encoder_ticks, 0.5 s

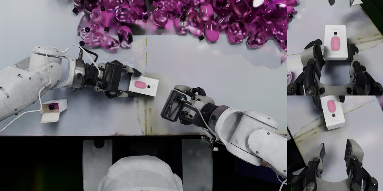R joints -81 -26 39 -132 -53 -4 37, 230 -82 74, 26 61 -75, 91 -42 -3, 44. L joints 40 -50 2 -77 75 -37 36, 267 30 42, -19 -93 -31, -98 20 1, 51. Camera 328 -5 863, -12 1 -99, -1 -100 -1
1131,1756,2492,552,1444,2007,2472,44,2505,1481,2067,1175,2901,1624,2463,51

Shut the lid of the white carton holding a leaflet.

974,1841,2479,458,1438,2308,2441,45,2499,1452,2062,1160,2871,1627,2350,47
